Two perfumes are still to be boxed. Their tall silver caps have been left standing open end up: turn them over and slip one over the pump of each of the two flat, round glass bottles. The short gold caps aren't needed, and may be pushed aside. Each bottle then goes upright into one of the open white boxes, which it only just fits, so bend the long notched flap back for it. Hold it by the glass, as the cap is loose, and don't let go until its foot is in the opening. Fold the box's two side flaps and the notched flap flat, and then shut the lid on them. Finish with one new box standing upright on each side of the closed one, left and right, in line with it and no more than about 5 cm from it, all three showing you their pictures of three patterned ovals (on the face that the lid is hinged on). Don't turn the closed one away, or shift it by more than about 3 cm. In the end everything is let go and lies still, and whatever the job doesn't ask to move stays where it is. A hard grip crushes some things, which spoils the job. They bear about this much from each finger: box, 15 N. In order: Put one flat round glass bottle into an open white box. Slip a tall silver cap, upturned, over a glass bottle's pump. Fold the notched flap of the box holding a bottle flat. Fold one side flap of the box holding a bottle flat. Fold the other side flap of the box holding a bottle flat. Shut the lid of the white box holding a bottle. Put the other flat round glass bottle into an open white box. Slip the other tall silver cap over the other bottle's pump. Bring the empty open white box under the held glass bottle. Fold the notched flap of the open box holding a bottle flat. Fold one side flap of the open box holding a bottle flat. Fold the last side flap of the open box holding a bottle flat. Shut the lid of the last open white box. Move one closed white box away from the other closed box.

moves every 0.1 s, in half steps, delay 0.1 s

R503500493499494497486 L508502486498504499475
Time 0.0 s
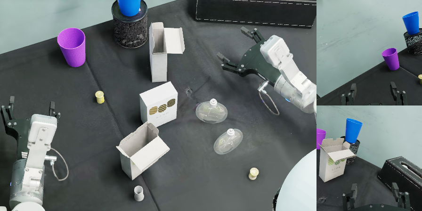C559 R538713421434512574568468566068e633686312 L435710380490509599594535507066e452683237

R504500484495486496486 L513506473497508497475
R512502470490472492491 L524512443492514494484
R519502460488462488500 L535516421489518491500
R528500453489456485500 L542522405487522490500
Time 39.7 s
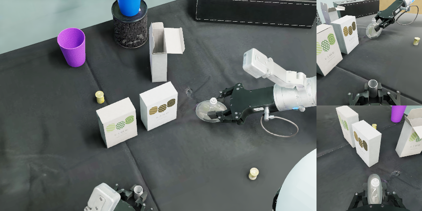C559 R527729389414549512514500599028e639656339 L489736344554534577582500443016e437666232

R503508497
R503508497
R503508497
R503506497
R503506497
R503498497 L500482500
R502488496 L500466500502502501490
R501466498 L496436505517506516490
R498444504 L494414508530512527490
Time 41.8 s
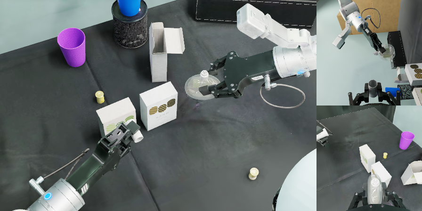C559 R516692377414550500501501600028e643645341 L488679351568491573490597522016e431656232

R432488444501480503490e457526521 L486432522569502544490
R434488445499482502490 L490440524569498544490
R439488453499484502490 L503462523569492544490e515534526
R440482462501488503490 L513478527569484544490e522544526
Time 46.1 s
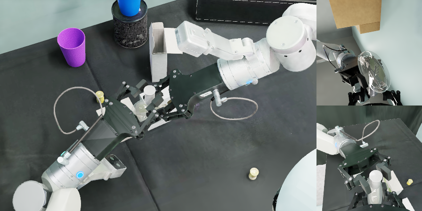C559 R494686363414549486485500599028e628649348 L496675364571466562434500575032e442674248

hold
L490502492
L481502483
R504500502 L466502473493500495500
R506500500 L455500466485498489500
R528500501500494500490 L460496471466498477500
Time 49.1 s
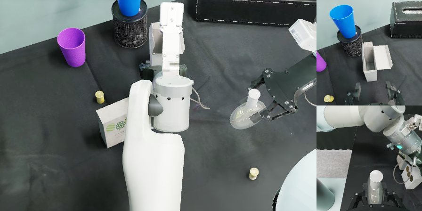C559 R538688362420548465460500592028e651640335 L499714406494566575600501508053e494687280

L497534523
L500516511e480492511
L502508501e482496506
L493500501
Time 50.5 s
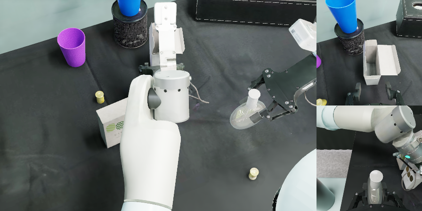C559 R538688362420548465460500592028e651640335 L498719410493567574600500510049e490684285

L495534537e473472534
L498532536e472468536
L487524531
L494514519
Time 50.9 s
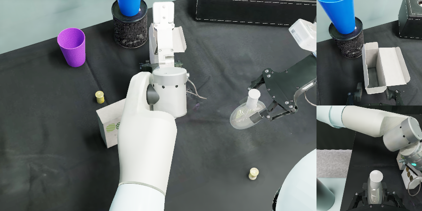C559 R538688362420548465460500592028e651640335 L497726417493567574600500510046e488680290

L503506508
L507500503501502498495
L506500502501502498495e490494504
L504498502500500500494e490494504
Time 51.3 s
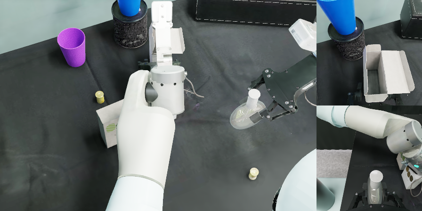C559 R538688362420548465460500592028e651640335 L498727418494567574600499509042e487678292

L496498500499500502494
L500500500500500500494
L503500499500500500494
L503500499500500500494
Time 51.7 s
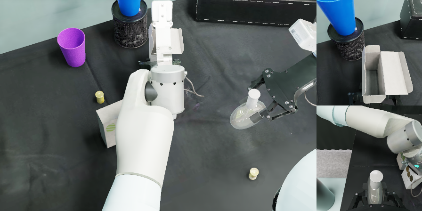C559 R538688362420548465460500592028e651640335 L497726418493567574600500509036e486677292

L502500501500500500495
L500500500500500500495
L500500500500500500507
hold
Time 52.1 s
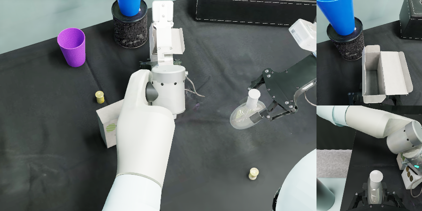C559 R538688362420548465460500592028e651640335 L498726418493567574600500509036e486677293

hold
hold
L500484500
L500466500
L499428502
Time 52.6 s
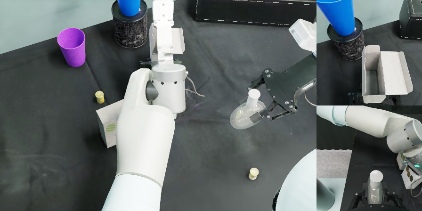C559 R538688362420548465460500592028e651640335 L498724418493567574600500509036e485677293

L497400503e478484512
L499384502503502499500e468478515
L497384497503506503500
L504410465504524502500
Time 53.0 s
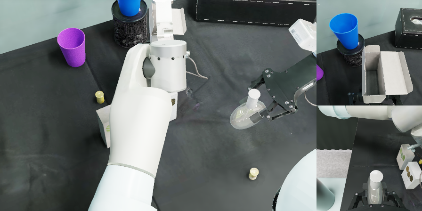C559 R538688362420548465460500592028e651640335 L498704416494568573600500507036e478675292

L507434436503540499500
L498472400501552503500e354486433
L504488380501564503500e327454420
L494500372501568507500
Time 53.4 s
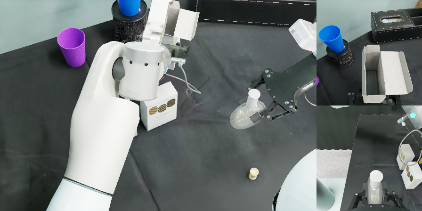C559 R538688362420548465460500592028e651640335 L503695398525567570595498468036e458670283

L494496374502566505500
L493506376500566504500
L491516380500568504500
L489538391500564504500
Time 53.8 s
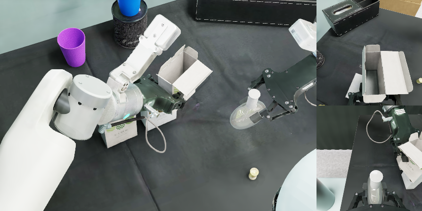C559 R538688362420548465460500592028e651640335 L504696372557566550567499425036e436657269

L488556404500558504500
L493582428499540502500
L497598449497522501500
L505602463496510500500
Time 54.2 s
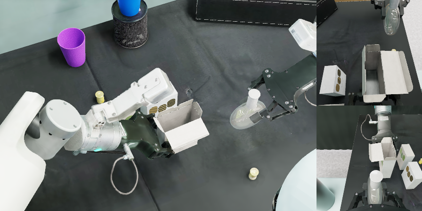C559 R538688362420548465460500592028e651640335 L503710356568567531540501409036e432653264

L507596477
L506568490
L505546493
L502520501
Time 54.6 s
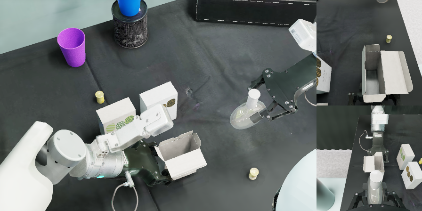C559 R538688362420548465460500592028e651640335 L504725354568567529539500408036e433657263

L503512499
L502504501
hold
hold
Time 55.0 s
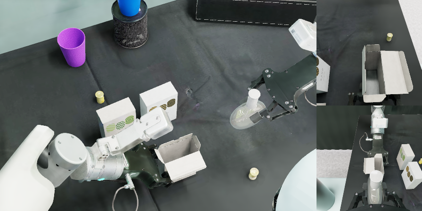C559 R538688362420548465460500592028e651640335 L504726353569567529539500408036e434658263

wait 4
R486502496 L502500501500500500514
R473504491 L502500501500500500508
R443508476 L500502500
R420512469 L498504499
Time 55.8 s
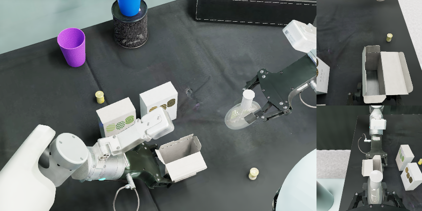C559 R530689360419549466461500592028e647642338 L504726353569567529539500408045e434659263

R410514461 L497512501502500496500
R410518461 L497520501
R427520468 L498522499501500498500
R442520472 L501518498502500496500
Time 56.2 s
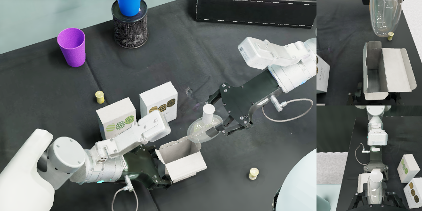C559 R516692355420548465460500592028e640646342 L504729354570565530539500408045e435660263

R465516485 L499512497
R479510489 L499508497
R491506496 L502502501500500500495
R497502497 L502500501500500500495
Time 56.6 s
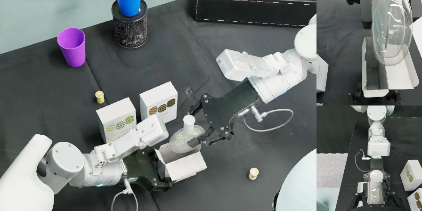C559 R511695353420548465460500592028e636648344 L503731354571564530539500408043e435660263

L501500498500500500494
L501500498500500500494
L501502498500500500494
L498502499500500500494
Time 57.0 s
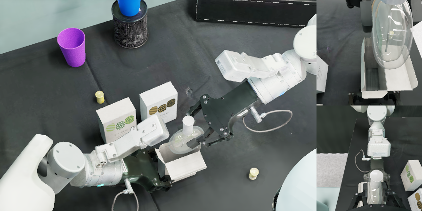C559 R511695353420548465460500592028e636648344 L504731354571564530539500408036e435661263

L498500499500500500495
L500500500500500500495
L500502500500500500507
L498502499
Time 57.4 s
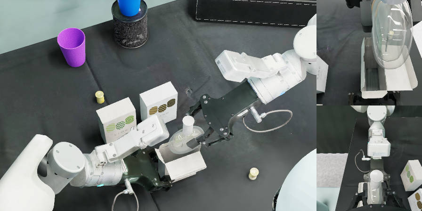C559 R511695353420548465460500592028e636648344 L504731354571564530539500408036e435661263

L500500500
hold
R498508499
R497516501
R494524504
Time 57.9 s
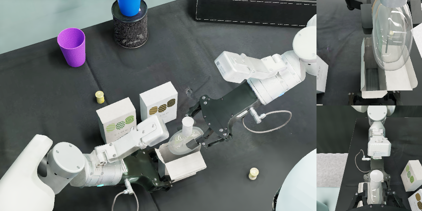C559 R510697353420548465460500592028e635649345 L504731354571564530539500408036e435661263

R490526504
R487520510
R488514514
R487508521
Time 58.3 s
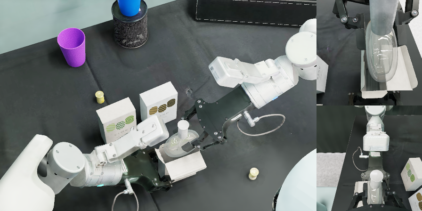C559 R508701355420548465460500592028e632651346 L504731354571564530539500408036e435661263

R487502525
R489498526
R489496526
R493496517
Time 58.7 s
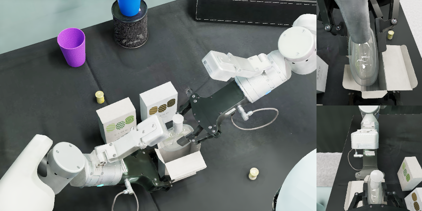C559 R506702358420548464460501591028e629651347 L504731354571564530539500408036e435661263

R498494510
R502494494
R506494485
R509498482
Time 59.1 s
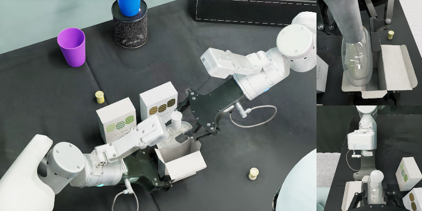C559 R506701358420548465460500592028e629651347 L504731354571564530539500408036e435661263

R509504482
R506514490
R504520495
R502522501
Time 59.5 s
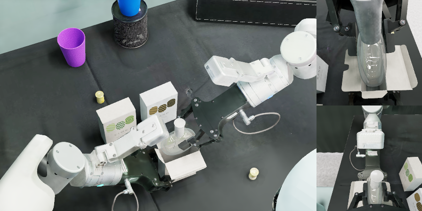C559 R508703355420548465460500592028e631652346 L504731354571564530539500408036e435661263

R500520500
R500518500
R500510500
R499510502
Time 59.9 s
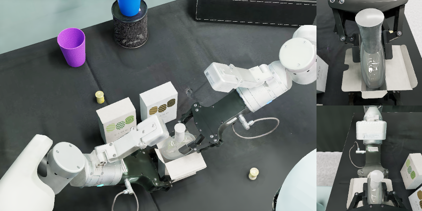C559 R508706355420549465460500592028e630653346 L504731354571564530539500408036e435661263

R499512502
R500514500
R500510500
R499506502
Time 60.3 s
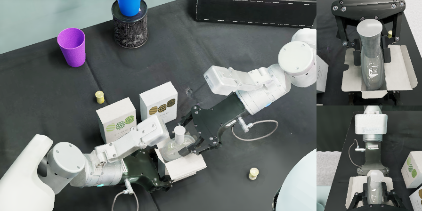C559 R508709355420548465460500592028e630654346 L504731354571564530539500408036e435661263

hold
hold
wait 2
R500500500499500502514
R500500500499500502511
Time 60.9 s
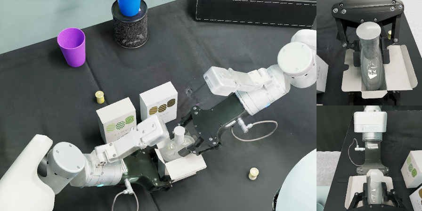C559 R508709356420548465460500592033e630654346 L504731354571564530539500408036e435661263

R500500500500500500509
hold
hold
hold
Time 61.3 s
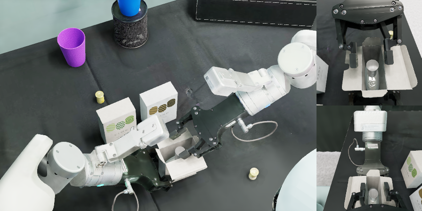C559 R508709356420548465460500592038e630654346 L504731354571564530539500408036e435661263

hold
hold
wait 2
R488490508507502483533
R475480518515502465533
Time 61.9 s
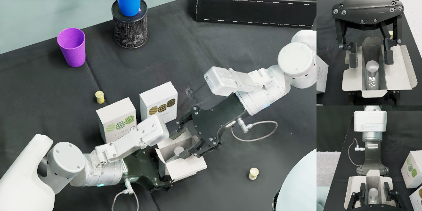C559 R508710356422553466461502592049e626652347 L504731354571564530539500408036e435661263

R440466514521498459521
R416468511524498458505
R417484502520496467500
R433500500515496474500
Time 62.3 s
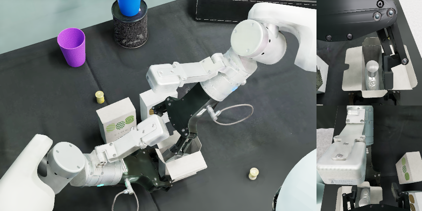C559 R493706358444579476461500592070e610646354 L504731354571564530539500408036e435661263

R465524501507500483500
R481530499
R501530503
R508522501502500496500
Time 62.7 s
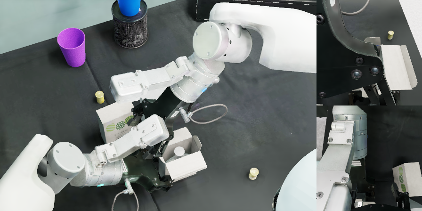C559 R489710358447582477461500592070e602644355 L504731354571564530539500408036e435661263

R517506507502500494500
R524496510502500494500
R526492515
R528498516
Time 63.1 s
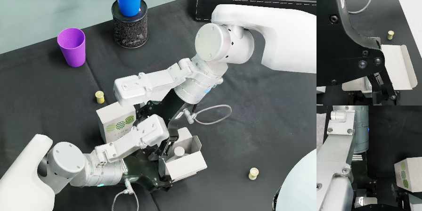C559 R493710360450584478461500592070e603644355 L504731354571564530539500408036e435661263

R525508513
R520516510
R515514506
R512510503
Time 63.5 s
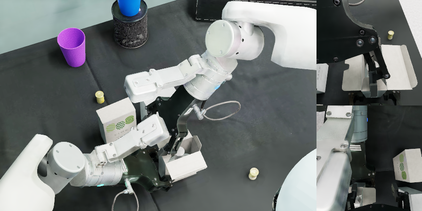C559 R496712361449584479461500592070e607643355 L504731354571564530539500408036e435661263

R518492508499500502500
R527478509498500506500
R547468522495502513500e561504488
R565464531493500517500e579504483
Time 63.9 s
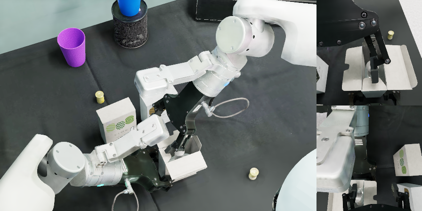C559 R501707363446580476460500592070e613643354 L504731354571564530539500408036e435661263

R580484537491502518500
R581496535492502520500
R565516527493502512500
R546530519496504505500
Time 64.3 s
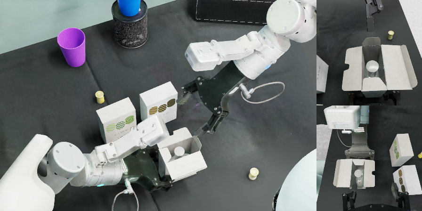C559 R516705370436572473460499592070e626644350 L504731354571564530539500408036e435661263

R521534507
R508540501
R486524492
R471508486
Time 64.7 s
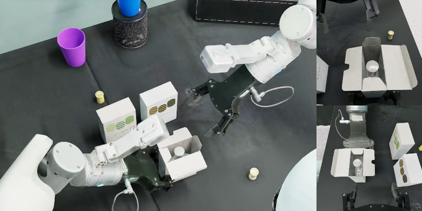C559 R517711370435571473461500592070e628646349 L504731354571564530539500408036e435661263

R464498483
R464496483
R469502485
R475510487
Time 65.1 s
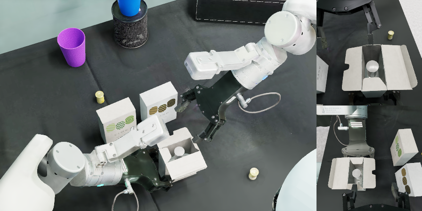C559 R511711367435571473461500592070e624647350 L504731354571564530539500408036e435661263

R487510495
R497508497
R501506498
R501506498
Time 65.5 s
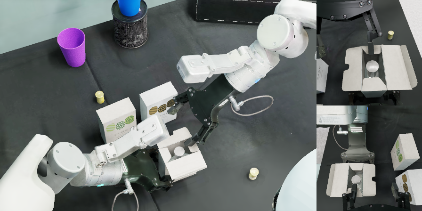C559 R508711367435571473461499592070e624648350 L504731354571564530539500408036e435661263

R501506498
R501506498
R503506499
R503506499
R501506498
R501506498
R510496498498500506500
R517486496494500510500
R539482484490500520500
R555478473489500526500
R546494482491502516500
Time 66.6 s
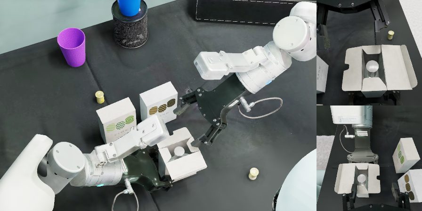C559 R515708363426560468460500592070e630649347 L504731354571564530539500408036e435661263

R537510485494500515500
R537516479492500520500
R530544484494502510500
R512558492
